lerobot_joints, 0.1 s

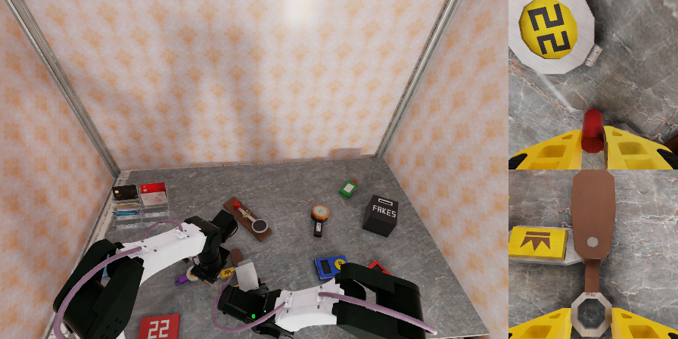R joints 69 108 49 0 34 42, 224 26 15, 67 20 -71, 29 -96 0, 26. L joints -32 106 67 -52 -1 -93, 260 120 33, 0 1 -100, 85 -53 -1, 13. Camera -49 8 800, 69 -3 -72, -6 -100 -1
{"right_j1.pos": 68.8, "right_j2.pos": 107.5, "right_j3.pos": 49.1, "right_j4.pos": -0.3, "right_j5.pos": 34.5, "right_j6.pos": 42.5, "right_grip.pos": 28, "left_j1.pos": -32.3, "left_j2.pos": 105.8, "left_j3.pos": 66.9, "left_j4.pos": -51.6, "left_j5.pos": -0.6, "left_j6.pos": -93.3, "left_grip.pos": 14}

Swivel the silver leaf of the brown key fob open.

{"right_j1.pos": 68.7, "right_j2.pos": 107.6, "right_j3.pos": 49.1, "right_j4.pos": -0.3, "right_j5.pos": 34.7, "right_j6.pos": 42.6, "right_grip.pos": 16, "left_j1.pos": -32.6, "left_j2.pos": 104.7, "left_j3.pos": 66.5, "left_j4.pos": -51.6, "left_j5.pos": -0.5, "left_j6.pos": -94.3, "left_grip.pos": 7}
